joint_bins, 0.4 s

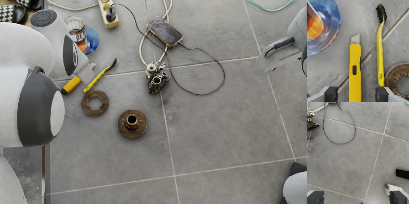R joints -25 -39 -13 -157 -10 119 53, 325 -308 324, 0 0 -100, 22 -97 0, 78. L joints 30 27 12 -126 -15 152 97, 546 281 86, 1 -2 -100, -79 -62 1, 44. Camera 4 106 994, 38 -7 -92, -19 -98 0

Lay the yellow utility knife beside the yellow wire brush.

128 128 128 128 128 128 128 255 125 106 132 119 140 115 120 144
